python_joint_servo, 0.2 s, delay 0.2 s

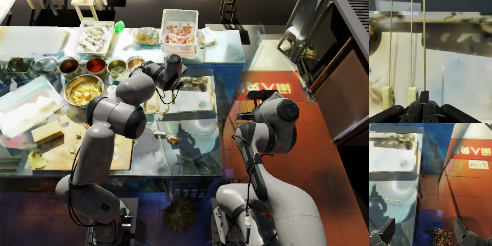R joints -1 -64 -9 -164 -7 128 -7, 350 -356 397, 48 0 -88, 4 -100 3, 89. L joints -26 41 1 -86 10 138 -38, 702 9 135, 23 4 -97, 9 -100 -2, 2. Camera -184 -33 1255, 50 -2 -86, 0 -100 3
right.servo_j([-0.015, -1.119, -0.159, -2.857, -0.117, 2.236, -0.120])
right.gripper.move(0.089)
left.servo_j([-0.447, 0.716, 0.021, -1.505, 0.175, 2.400, -0.655])
left.gripper.move(0.002)

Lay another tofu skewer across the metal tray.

left.servo_j([-0.408, 0.891, -0.020, -1.315, 0.138, 2.356, -0.579])
